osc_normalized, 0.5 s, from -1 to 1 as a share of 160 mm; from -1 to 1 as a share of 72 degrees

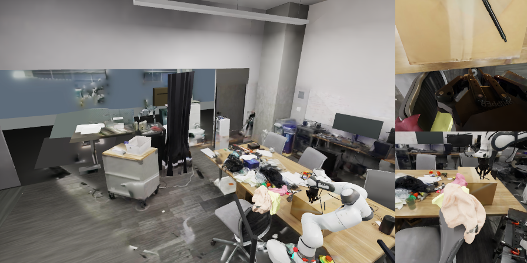R 490 -237 314, -2 2 -100, -89 -47 1, 19. Camera -1091 672 1526, 94 10 -33, 11 -99 0

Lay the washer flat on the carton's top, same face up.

[0.180, -0.184, -0.222, -0.002, 0.000, -0.083, 0.99]
